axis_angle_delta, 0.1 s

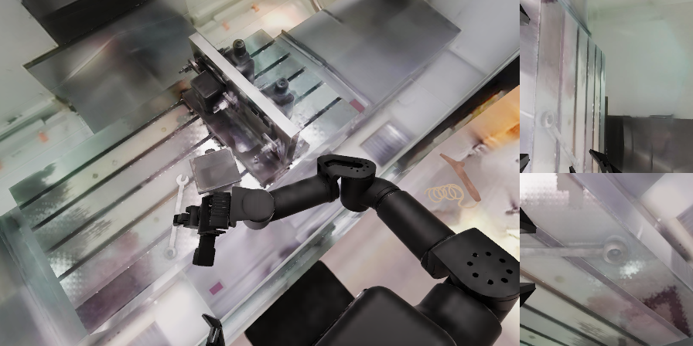R 522 113 94, 43 46 -78, 53 57 63, 47. L 293 269 123, 99 8 -14, 9 -100 0, 106. Camera 254 44 915, 28 -24 -93, -65 -76 0

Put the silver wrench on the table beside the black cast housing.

right position: -1.6 -1.9 4.8; rotation: 0.61 -0.79 -0.06 0.8; gripper: 6.0
left position: 0.0 0.0 0.0; rotation: 0.29 0.48 -0.83 0.1; gripper: 10.7
